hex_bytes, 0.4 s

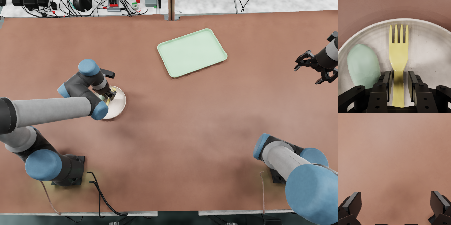R 547 712 439, -1 100 4, 75 3 -66, 85. L -348 995 485, 0 100 0, 95 0 -31, 22. Camera 1029, -1 93 37, 100 2 0

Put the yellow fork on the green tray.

80080080080080080000380480283B800800800BDE
